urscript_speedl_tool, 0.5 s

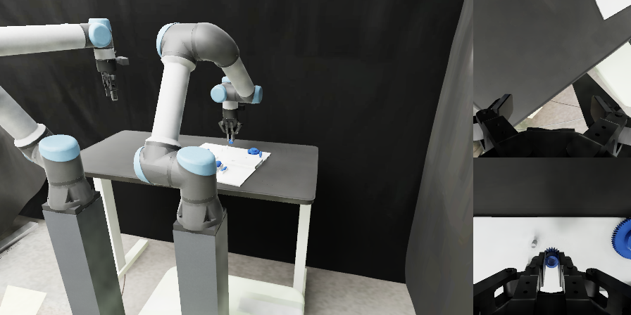R -32 509 1494, 0 100 0, 91 0 -42, 14. L -531 258 1304, -1 100 3, 56 3 -83, 85. Camera 585, 0 38 92, 100 1 0

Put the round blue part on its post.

speedl(in_tool([0.006, -0.021, 0.001, 0.00, 0.00, 0.00]), a=5) # right
rq_move(254) # right
speedl(in_tool([0.000, 0.000, 0.000, 0.00, 0.00, 0.00]), a=5) # left
rq_move(0) # left
